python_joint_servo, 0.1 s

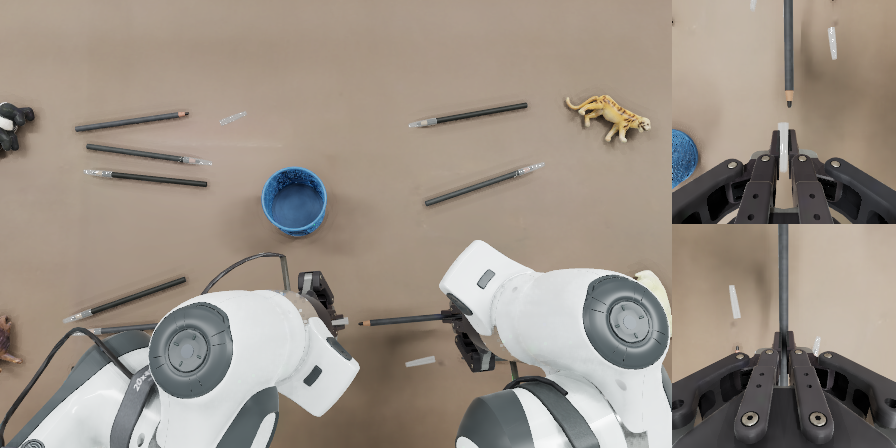R joints 8 -7 19 -140 18 136 -77, 411 -146 98, -2 19 -98, 100 8 -1, 7. L joints -16 1 -30 -132 -22 144 61, 404 9 104, 2 -32 -95, -100 -7 1, 10. Camera 437 13 883, 12 -1 -99, -1 -100 1
right.servo_j([0.144, -0.124, 0.339, -2.438, 0.307, 2.374, -1.344])
right.gripper.move(0.007)
left.servo_j([-0.272, 0.009, -0.528, -2.304, -0.390, 2.514, 1.063])
left.gripper.move(0.010)

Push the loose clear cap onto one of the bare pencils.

right.servo_j([0.143, -0.136, 0.343, -2.432, 0.293, 2.365, -1.326])
right.gripper.move(0.000)
left.servo_j([-0.271, -0.006, -0.531, -2.324, -0.412, 2.520, 1.072])
left.gripper.move(0.000)
